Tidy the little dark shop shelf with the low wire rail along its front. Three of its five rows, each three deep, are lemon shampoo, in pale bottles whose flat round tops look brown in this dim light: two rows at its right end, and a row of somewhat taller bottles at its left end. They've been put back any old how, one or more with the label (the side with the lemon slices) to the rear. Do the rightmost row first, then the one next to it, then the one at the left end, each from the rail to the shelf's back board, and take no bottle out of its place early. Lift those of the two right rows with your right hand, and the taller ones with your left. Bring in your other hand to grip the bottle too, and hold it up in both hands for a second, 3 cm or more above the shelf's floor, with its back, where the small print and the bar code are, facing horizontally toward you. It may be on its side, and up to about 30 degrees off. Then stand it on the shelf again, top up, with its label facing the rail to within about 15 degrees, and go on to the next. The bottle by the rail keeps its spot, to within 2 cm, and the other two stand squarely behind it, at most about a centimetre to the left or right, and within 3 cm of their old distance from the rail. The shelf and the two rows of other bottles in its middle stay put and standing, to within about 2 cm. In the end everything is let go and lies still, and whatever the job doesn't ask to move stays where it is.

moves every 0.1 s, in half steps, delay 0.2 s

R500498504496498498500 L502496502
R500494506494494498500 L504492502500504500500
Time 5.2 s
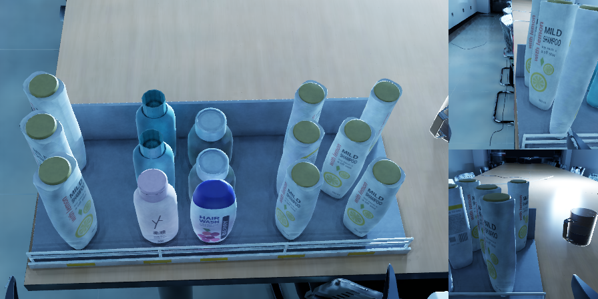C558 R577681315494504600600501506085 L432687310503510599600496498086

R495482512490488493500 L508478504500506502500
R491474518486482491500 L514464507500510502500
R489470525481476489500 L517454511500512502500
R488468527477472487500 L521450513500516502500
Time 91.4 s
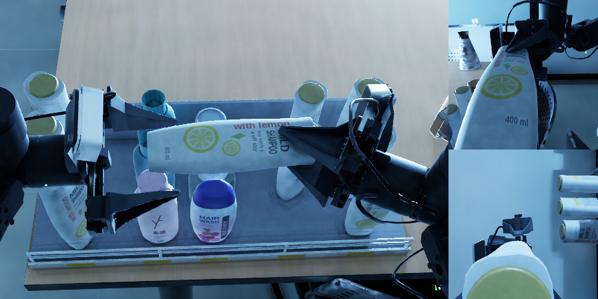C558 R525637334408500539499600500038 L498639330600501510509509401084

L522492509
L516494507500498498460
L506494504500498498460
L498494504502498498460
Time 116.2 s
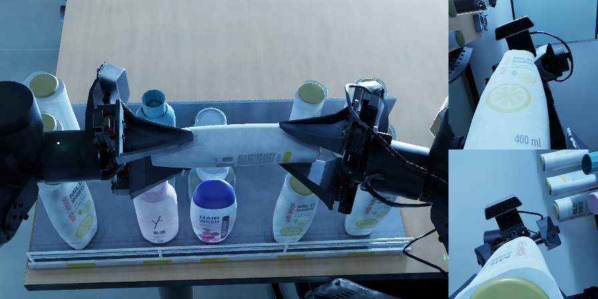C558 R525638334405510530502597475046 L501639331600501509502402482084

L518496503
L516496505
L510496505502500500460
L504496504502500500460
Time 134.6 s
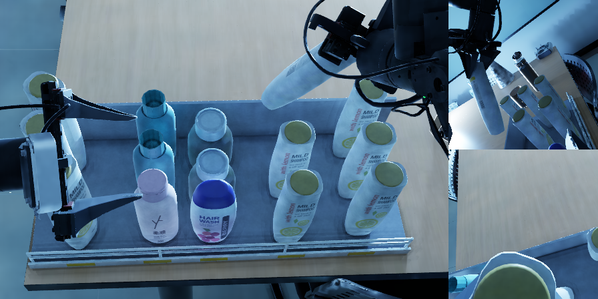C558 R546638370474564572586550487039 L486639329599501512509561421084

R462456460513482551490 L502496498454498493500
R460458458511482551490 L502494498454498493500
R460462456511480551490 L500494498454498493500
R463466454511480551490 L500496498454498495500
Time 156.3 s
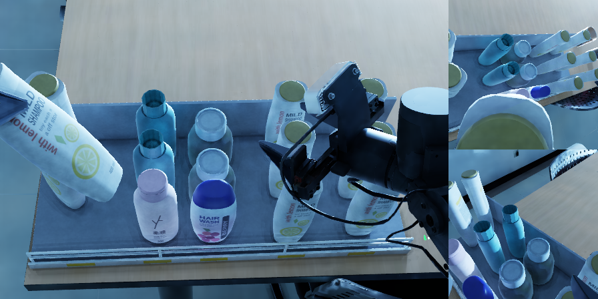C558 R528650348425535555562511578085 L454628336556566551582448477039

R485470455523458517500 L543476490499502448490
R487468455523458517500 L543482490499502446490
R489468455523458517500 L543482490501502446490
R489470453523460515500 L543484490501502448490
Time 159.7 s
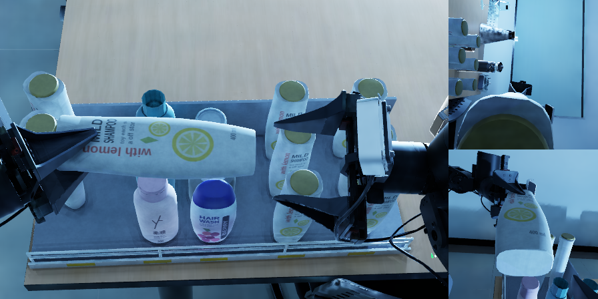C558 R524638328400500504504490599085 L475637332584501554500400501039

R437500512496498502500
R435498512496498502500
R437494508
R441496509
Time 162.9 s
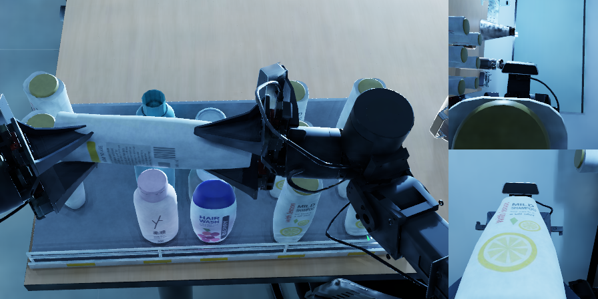C558 R502639332400499503499600499059 L475639333586500552500400501050

R500496494 L500496502
R502498494 L500494502
R500500496 L498492500
R500502496 L498496502
R500502496
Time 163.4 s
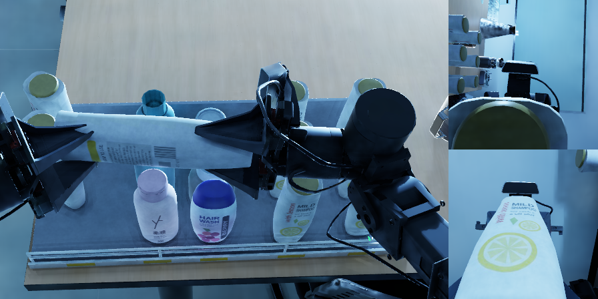C558 R502638332400499503499600499059 L475638333586501551500400501050

R500502496
L498498502
L498498502
L498498504
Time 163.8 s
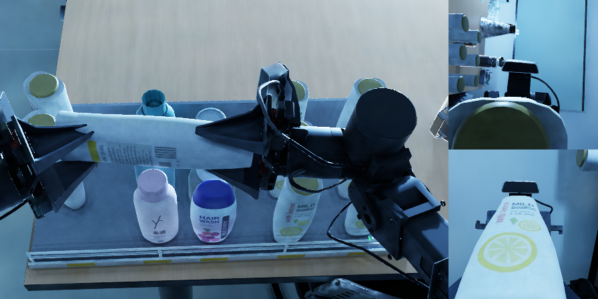C558 R502638332400499503499600499059 L475638333586501550501400501050

L498498504
L498498504
L498498504
L498498504
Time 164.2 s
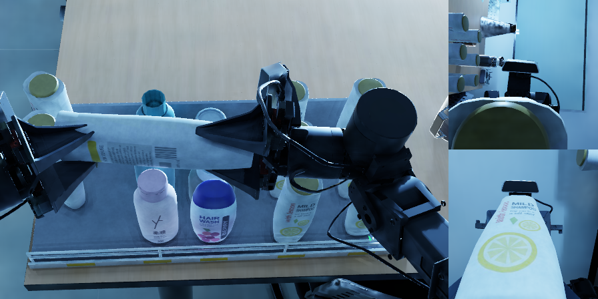C558 R503638332400499502499600499059 L475638333586501550501400501050

L498498504
L498500504
L498500504
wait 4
R500500500 L498508502500498500536
R500496500 L498518502500498500536
R500496500536500500490 L498522500500500500531
R499488512578508504490 L511532485494510500511
R499484520616512507490 L515528479494512500500
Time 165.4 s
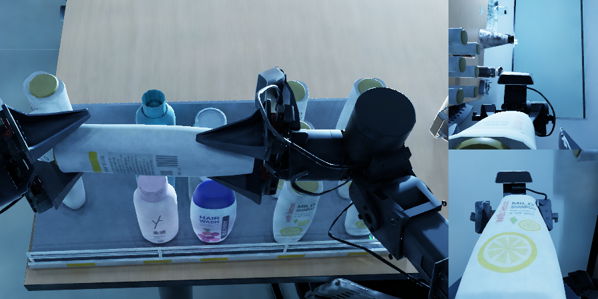C558 R503639330400500498500600500059 L473638336583500556501400497078

R499482520632512506490 L515522479494512500500
R499482520640512506490 L515518477494510500500
R499482520642512506490 L515518477494510500500
R499480518642512506490 L517518477494508500500
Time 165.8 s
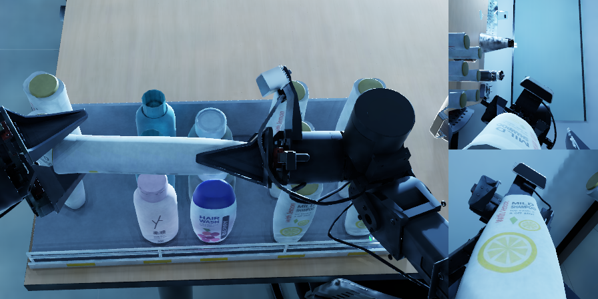C558 R503640329400500496498586550059 L472639336582499558501400496084

R499480518644512506490 L517518477494508500500
R499480518642512506490 L515518475494508500500
R499480516642512506490 L515520475494508500500
R499480516642512506490 L515520477494508500500
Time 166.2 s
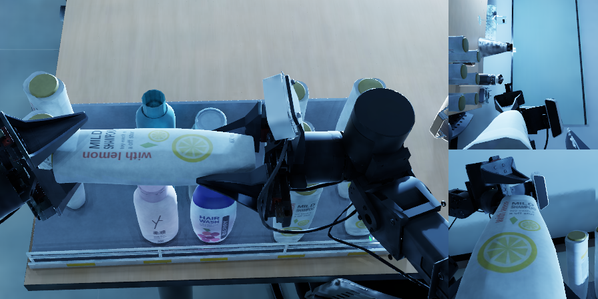C558 R503640329400501496496511599059 L473639335580498561501400495084

R499480516642512506490 L517520477494510500500
R499480516632512506490 L517514479494510500500
R499480516622512505490 L517510479494510500500
R499480516596512505490 L517508481492512500500
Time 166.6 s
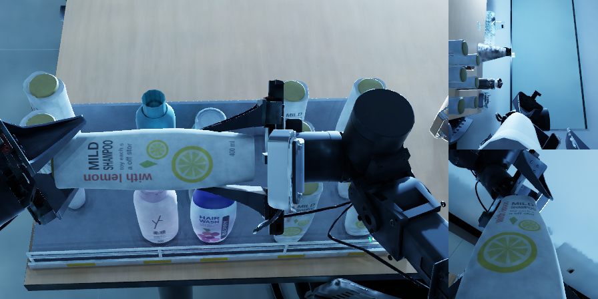C558 R503641329400502496496434575059 L472639334577497563501400493084

R499482516586512505490 L517508481492514500500
R499482516586512505490 L517506481490514499500
R499482516574512506490 L517508481490514499500
R499482516544512505490 L517512483490514499500
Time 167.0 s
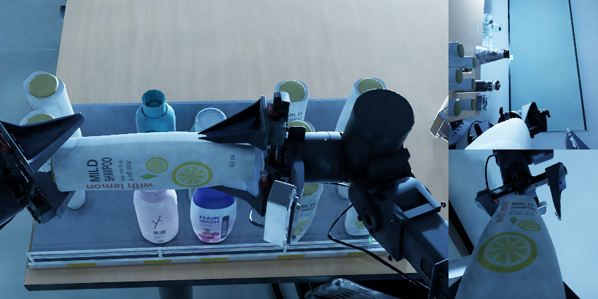C558 R503641329400502496497403526059 L472636333577495564501400492084

R499482516520512505490 L519518483490514501500
R499482518508512504490 L519520483490514501500
R501482518506514504490 L519520483492514502500
R501482518506512504490 L519520481492514502500
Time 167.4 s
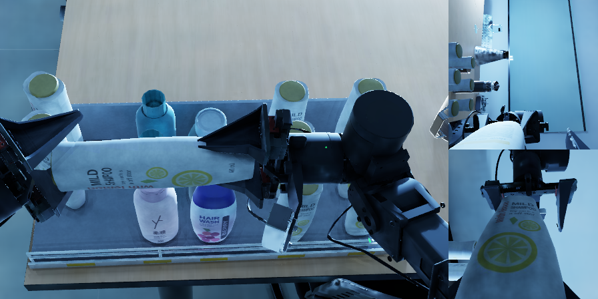C558 R503641329400502496498400503059 L472635333576496565501400493084

R501482518504512504490 L517518481492514500500
R499484514504510504490 L513516485492512500500
R500486508502508502490 L509512490494508500500
R500490504 L506508494
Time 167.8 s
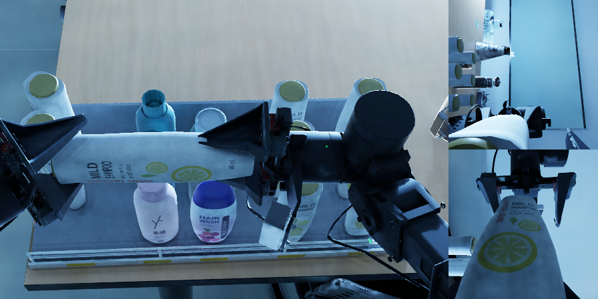C558 R503640330400501499499400501059 L474636332578497562501400494084

R500494500 L502506498
hold
hold
hold
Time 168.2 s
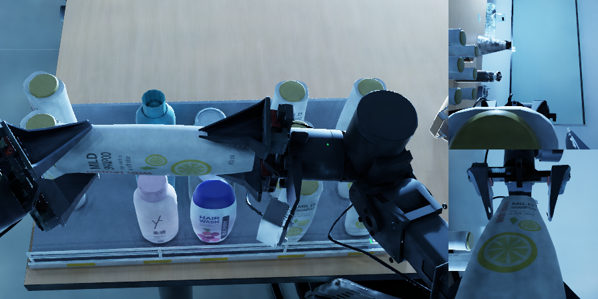C558 R503639331400501502499400500059 L474637331580498560500400496084

hold
hold
hold
hold
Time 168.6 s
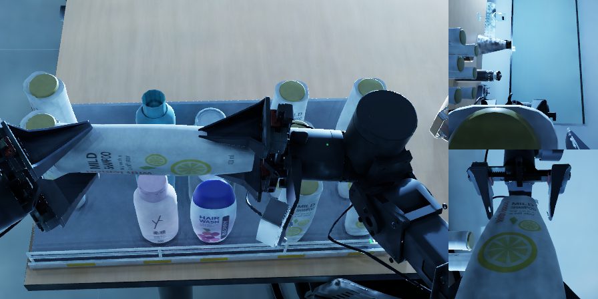C558 R502639331400501502499400501059 L475637331580498560500400496084

hold
L502502502
L502504504496500500500
L500502504498500500460
L500500502498500500460
L500496500500500500460
L500496500502500500460
L500498500500500500460
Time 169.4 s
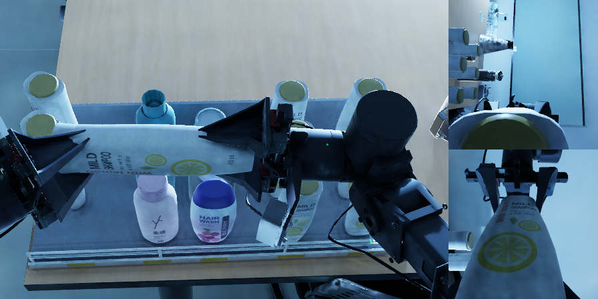C558 R502639331400501502499400501059 L475639332580499560500400498051

L500498500500500500460
L500498500500500500460
R502506502502500502527 L500492500502500500490
R504512502502500502527 L500486498504500498490
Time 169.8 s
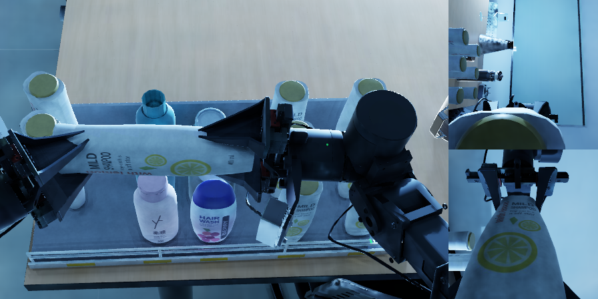C558 R502639331400501502499400501059 L475638332580499560500400498049

R516522501500498500523 L500484496506500498490
R526540501492498496506 L500472496510500499490
R546540501490498495500 L500472496512500499490
R560532499490498495500 L500472496512500497490
